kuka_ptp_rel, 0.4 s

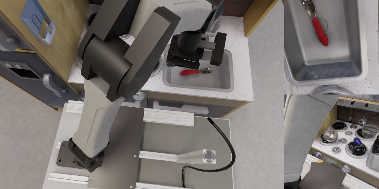R joints -36 122 89 -52 0 64, 347 -207 145, 8 -6 -99, -98 17 -9, 52. Camera -4 -143 703, 35 3 -94, 10 -100 0

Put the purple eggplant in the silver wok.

PTP_REL {A1 3.72, A2 -1.72, A3 -1.73, A4 -2.65, A5 -2.12, A6 13.12}
GRIP(52.8)
